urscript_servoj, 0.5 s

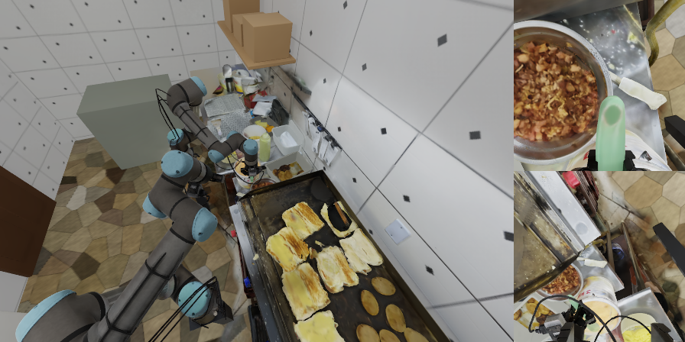R joints 126 -120 102 -99 -79 -19, 187 -146 550, 26 42 -87, -85 53 0, 65. L joints 29 -69 93 -109 -86 -139, 420 70 203, 2 12 -99, -98 21 1, 22. Camera 203 -687 1232, 20 59 -78, 95 -32 0
servoj([2.2055, -2.1031, 1.7760, -1.7315, -1.3854, -0.3272]) # right
rq_move(65) # right
servoj([0.5067, -1.1962, 1.6182, -1.8983, -1.4940, -2.4204]) # left
rq_move(192) # left

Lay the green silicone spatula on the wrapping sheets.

servoj([0.4739, -1.2024, 1.4059, -1.5235, -1.3904, -2.5254]) # left
rq_move(255) # left
